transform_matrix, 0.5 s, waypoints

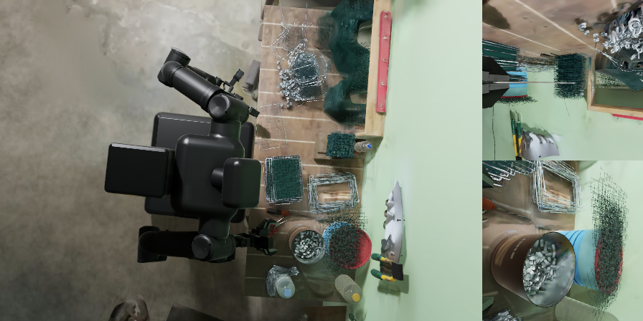R 257 -230 162, 81 10 -58, 12 -99 1, 107. L 105 274 105, 91 -42 -2, 1 -1 100, 3. Camera 47 57 2085, 1 0 -100, 99 11 1
right matrix: 0.570 0.123 0.812 0.257 0.079 -0.992 0.095 -0.230 0.818 0.010 -0.576 0.162; gripper: 0.107
left matrix: 0.416 0.013 0.909 0.105 0.910 -0.008 -0.416 0.274 0.002 1.000 -0.015 0.105; gripper: 0.003

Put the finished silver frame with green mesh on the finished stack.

left matrix: 0.417 0.003 0.909 0.110 0.909 -0.009 -0.417 0.272 0.007 1.000 -0.007 0.135; gripper: 0.000
